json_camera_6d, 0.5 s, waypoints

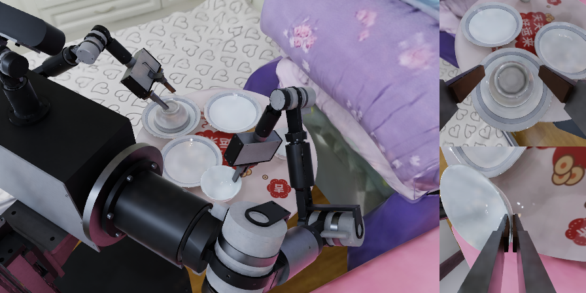R 50 91 1173, -34 71 62, 82 -9 56, 3. L -172 -163 1343, 63 58 52, -20 76 -62, 74. Camera 1059, 0 -63 -78
{"right": {"position": [0.050, 0.091, 1.173], "rotation": [-0.453, -0.698, 0.554, 0.824, -0.090, 0.559], "gripper": 0.003}, "left": {"position": [-0.172, -0.163, 1.343], "rotation": [0.753, -0.283, -0.595, -0.200, 0.762, -0.616], "gripper": 0.074}}

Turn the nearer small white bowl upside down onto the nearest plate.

{"right": {"position": [0.050, 0.091, 1.172], "rotation": [-0.454, -0.698, 0.554, 0.823, -0.090, 0.561], "gripper": 0.000}, "left": {"position": [-0.087, -0.175, 1.294], "rotation": [0.612, -0.744, -0.267, -0.042, 0.307, -0.951], "gripper": 0.074}}
